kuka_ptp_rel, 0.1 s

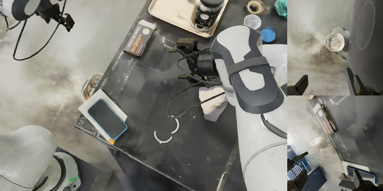R joints -12 3 28 -131 57 126 2, 482 42 235, -6 70 -71, -45 -65 -61, 87. L joints -94 -31 124 -125 39 136 -2, 481 521 88, 0 0 -100, 8 -100 0, 87. Camera 159 -15 1009, 23 12 -97, 46 -89 0

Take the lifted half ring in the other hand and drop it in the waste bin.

R: GRIP(87.8)
L: PTP_REL {A1 0.05, A2 0.03, A3 0.00, A4 -0.02, A5 -0.02, A6 0.01, A7 0.05}
L: GRIP(87.7)
